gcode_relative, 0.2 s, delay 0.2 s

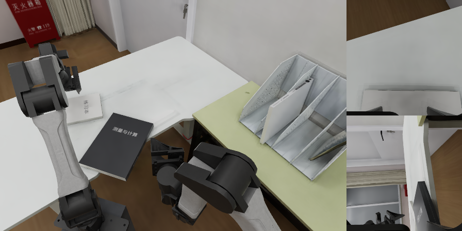R 270 165 73, 92 38 -10, -10 -2 -100, 69. L 434 603 55, 48 33 -81, 56 -83 -1, 74. Camera -119 -4 716, 64 17 -75, 27 -96 2

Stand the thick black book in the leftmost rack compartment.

T1 G91 G1 X-4.2 Y7.0 Z-7.7 A0.2 B0.0 C0.8 S68.0
